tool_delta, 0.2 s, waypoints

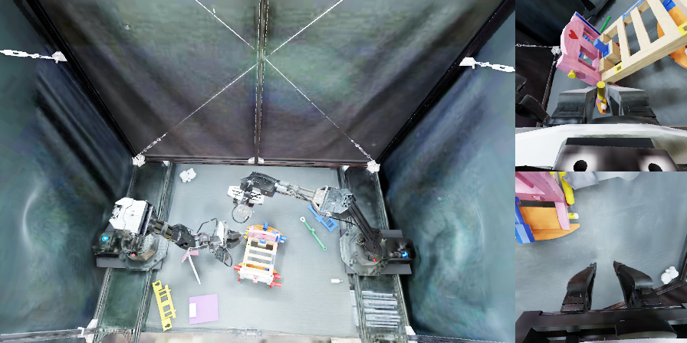R -45 1138 438, -23 97 -13, -96 -20 19, 31. L -33 1140 299, 92 36 19, -13 70 -70, 10. Camera 1215, 2 88 47, 100 -2 0

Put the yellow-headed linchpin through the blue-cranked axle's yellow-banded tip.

R500501498499500500501 L500500500500500500490
